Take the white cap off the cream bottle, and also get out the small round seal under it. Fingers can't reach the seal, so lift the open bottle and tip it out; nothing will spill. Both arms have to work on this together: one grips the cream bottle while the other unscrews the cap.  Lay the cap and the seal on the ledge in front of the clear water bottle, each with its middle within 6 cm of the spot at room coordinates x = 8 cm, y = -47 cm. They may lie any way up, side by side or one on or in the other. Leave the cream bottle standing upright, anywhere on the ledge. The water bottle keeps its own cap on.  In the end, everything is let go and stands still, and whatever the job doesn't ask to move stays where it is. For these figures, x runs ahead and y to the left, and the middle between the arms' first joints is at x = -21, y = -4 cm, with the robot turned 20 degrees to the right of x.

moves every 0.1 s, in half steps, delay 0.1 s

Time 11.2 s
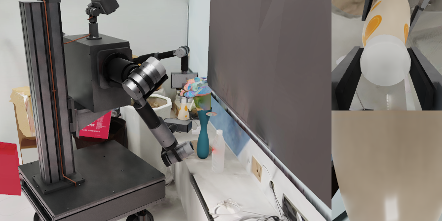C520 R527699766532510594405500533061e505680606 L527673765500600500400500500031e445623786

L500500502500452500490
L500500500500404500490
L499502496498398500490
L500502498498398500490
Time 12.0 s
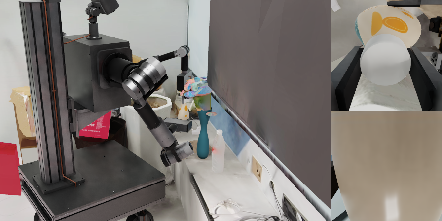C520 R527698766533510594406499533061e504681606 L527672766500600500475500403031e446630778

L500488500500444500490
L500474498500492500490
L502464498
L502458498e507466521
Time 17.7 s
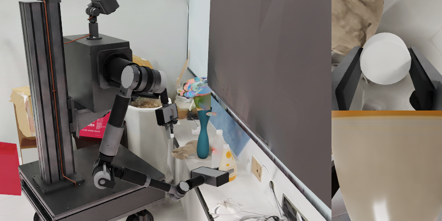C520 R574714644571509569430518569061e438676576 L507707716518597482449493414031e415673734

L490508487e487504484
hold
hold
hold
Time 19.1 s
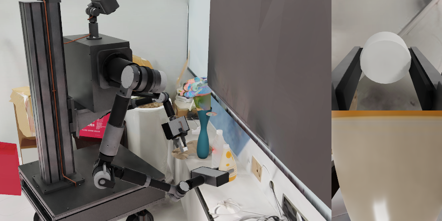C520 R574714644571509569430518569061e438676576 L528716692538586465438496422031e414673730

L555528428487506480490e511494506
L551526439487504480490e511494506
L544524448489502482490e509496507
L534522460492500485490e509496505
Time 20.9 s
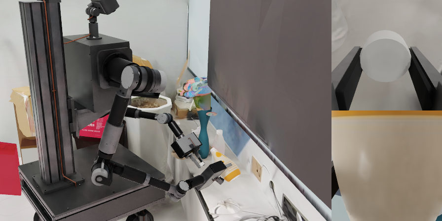C520 R574713644572509569461588528061e437675582 L546725670557567451435500424031e418671732

R500502500428490429490
R500500500428490429490
R502500500428492429490
R500500500428492429490e498500500
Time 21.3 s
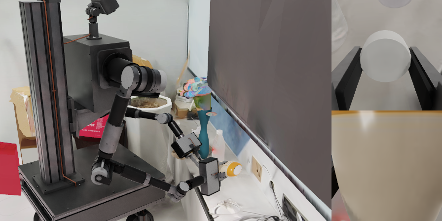C520 R574713644571509570517594471061e437675584 L546725670557567451435500424031e418671732

R500500498462496464490e498500488
R500500500493500495490
hold
hold
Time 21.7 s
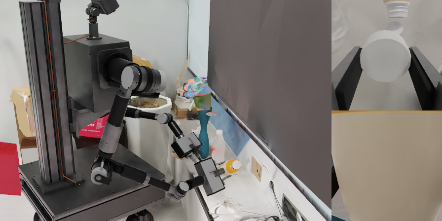C520 R574714644572509569538577450061e437675584 L546725670557567451435500424031e418671732

hold
hold
R500500500534504533490
R500500500569508566490
R498500500574508571490
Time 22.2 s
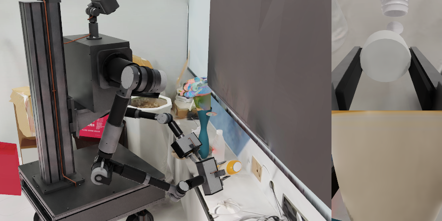C520 R574713644572509569521592466061e437675583 L546725670557567451435500424031e418671732

R498500500572508571490e506502450
R500500500572508569490e508502448
R498500502574508569490
R498502502572508571490
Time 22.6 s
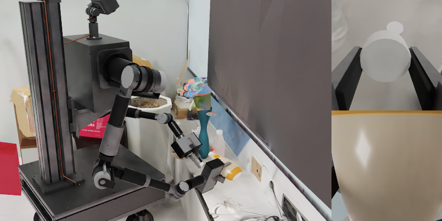C520 R574713644572508569466591525061e438675574 L546725670557567451435500424031e418671732

R498502502572508571490
R498500500572508569490
R498500500574508571490
R498500500541504538490
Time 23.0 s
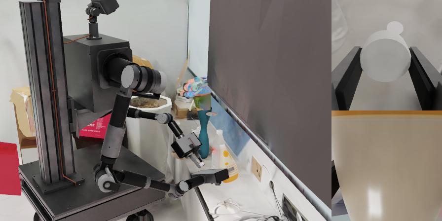C520 R574714644573509568433531567061e440676567 L546725670557567451435500424031e418671732

R498500502505500503490
hold
hold
R500510500508500509490 L504510497501500504490
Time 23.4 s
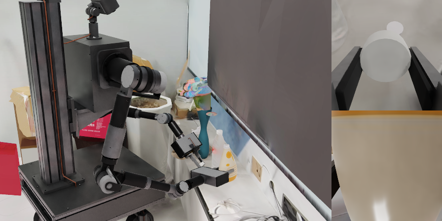C520 R574713644572509569431518570061e441676564 L546725670557567451435500424031e419671733

R498522500515500516490 L507520495503502506490
R498526500515500516490 L509520492505502505490
R500524500515500516490 L509518492505500505490
R500518500508500509490 L507516495
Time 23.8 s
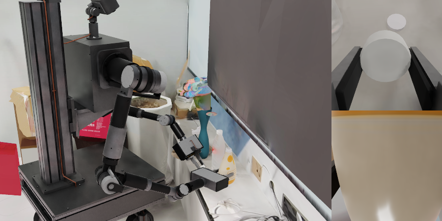C520 R574718644572510569430503572061e443676564 L548729669554570453434499425031e423668734

R500514500 L507516495505502503490
R500512500 L504508497
R502510500
R500506500500500500522 L500500500500500500520
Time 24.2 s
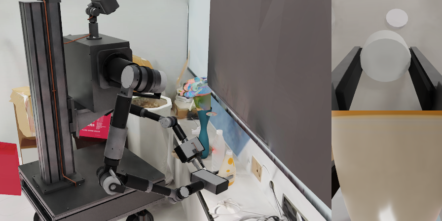C520 R574720644571509570430500571061e444677564 L549732668552572454434500425031e428665737

R500502500500500500522 L500500500500500500520
R500502498500502500511 L500500500500500500510
hold
hold
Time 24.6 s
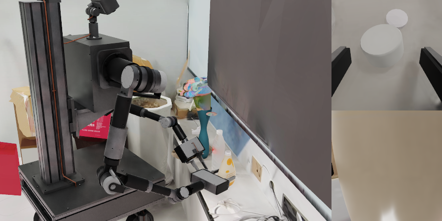C520 R574720644571509570430500572083e443677564 L549732668552572454434500425051e428665737

hold
R480464479 L487466510
R457428458 L475434522
R448420454 L472426525e462526518
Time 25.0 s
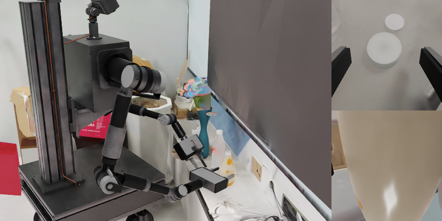C520 R571715641572509569431499572083e440674561 L547726669552572454434499425051e426666739

R448422452 L472428525e467524511
R469458471 L486458512
R491492491 L496490503
hold
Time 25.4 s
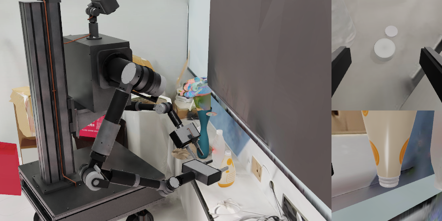C520 R563702634571509569430499572083e431667551 L543714673552572454434500425051e421670742

hold
hold
hold
hold
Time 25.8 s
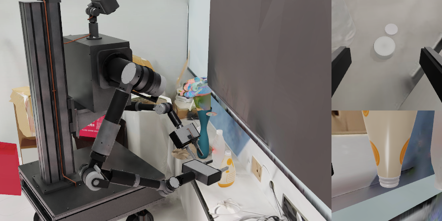C520 R563702634571509569430499572083e431667551 L542715673552572454434500425051e421670742

hold
hold
hold
hold
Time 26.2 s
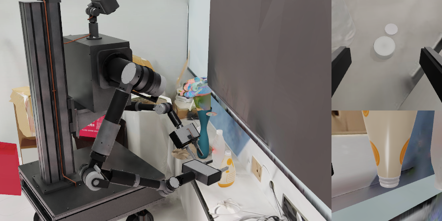C520 R563702634571509569430499572083e431667551 L542715673552572454434500425051e421670742

hold
hold
hold
hold
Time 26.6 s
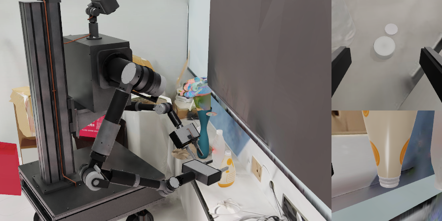C520 R563702634571509569430499572083e431667551 L542715673552572454434500425051e421670742

done
